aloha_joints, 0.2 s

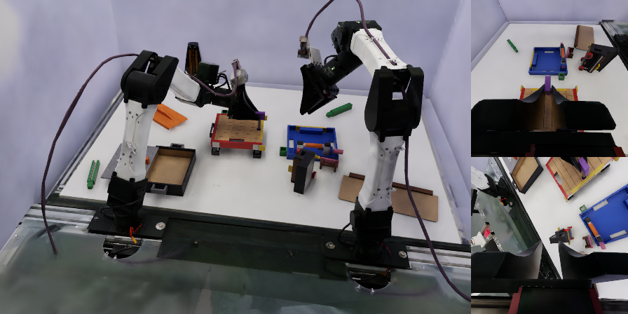R joints 14 98 101 -80 -42 -30, 281 -132 235, 0 68 -73, 76 -48 -45, 36. L joints -18 117 70 23 67 23, 409 14 117, 6 -98 -17, -100 -6 -1, 12. Camera -714 -79 863, 77 11 -63, 14 -99 0
[-0.317, 2.050, 1.228, 0.395, 1.164, 0.401, 0.13, 0.251, 1.708, 1.759, -1.401, -0.729, -0.528, 0.40]

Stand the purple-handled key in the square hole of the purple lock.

[-0.315, 2.060, 1.231, 0.393, 1.172, 0.403, 0.00, 0.251, 1.708, 1.759, -1.401, -0.729, -0.528, 0.40]
